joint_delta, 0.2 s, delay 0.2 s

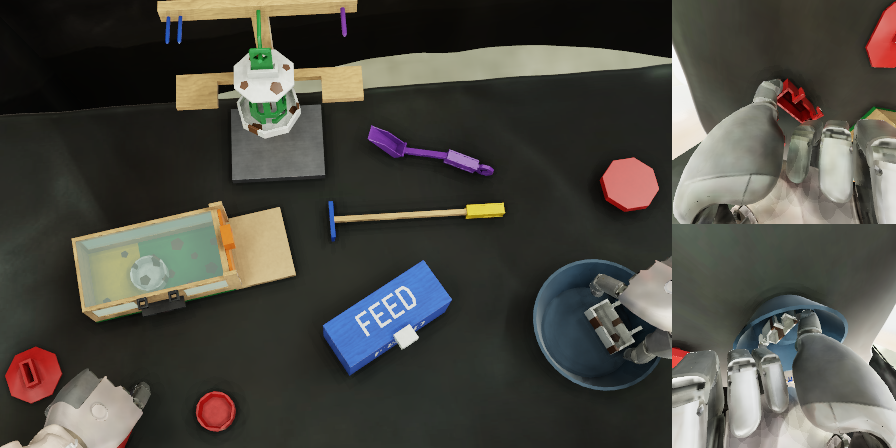R joints 125 -88 -71 100 -118 -6 8, 337 -384 35, 0 0 -100, -97 -24 0, 74, tips -57 -55 202, -55 -144 201, -22 -78 97, -3 -80 91, 16 -86 80. L joints 85 -79 -39 120 -137 3 -18, 289 279 19, 10 22 -97, 89 -46 -2, 60, tips -51 63 198, -51 138 199, -25 79 98, -3 80 93, 15 86 83. Camera 169 10 1055, 32 -4 -95, -12 -99 0

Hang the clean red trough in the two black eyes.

R500500500500500500500503t500500500i500500500 L533447516547497541540483i500500500
